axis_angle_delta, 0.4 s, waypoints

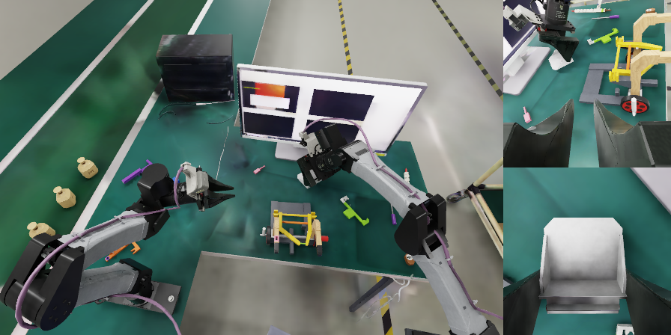R 465 -36 57, 38 36 -85, 69 -73 -1, 76. L 260 212 212, 35 -94 -2, -92 -33 -23, 19. Camera -141 80 869, 60 11 -79, 18 -98 0

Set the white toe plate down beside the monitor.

right position: -0.2 1.4 -1.5; rotation: 0.13 -0.22 0.97 5.9; gripper: 3.4
left position: 0.0 0.0 0.0; rotation: 0.19 0.59 -0.78 0.1; gripper: 1.9
